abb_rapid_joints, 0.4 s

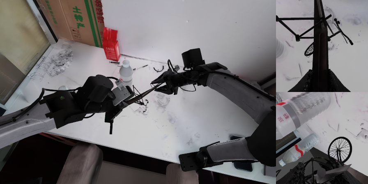R joints 8 89 65 -39 -47 61, 326 -223 164, 20 77 -60, -57 -41 -71, 39. L joints -60 110 92 -26 6 5, 251 -75 172, 26 -67 -70, -93 -36 0, 20. Camera 23 -58 678, 47 -14 -87, -15 -99 7
T_ROB_R: MoveAbsJ [8.5,89.1,64.5,-38.5,-47.5,61.1], vmax, fine, tool0;
T_ROB_R: g_MoveTo 39.2;
T_ROB_L: MoveAbsJ [-60.3,110.2,91.8,-25.7,5.9,5.5], vmax, fine, tool0;
T_ROB_L: g_MoveTo 19.7;

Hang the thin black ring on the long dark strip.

T_ROB_R: MoveAbsJ [11.3,89.1,64.0,-37.7,-47.4,61.3], vmax, fine, tool0;
T_ROB_R: g_MoveTo 34.2;
T_ROB_L: g_MoveTo 0.0;
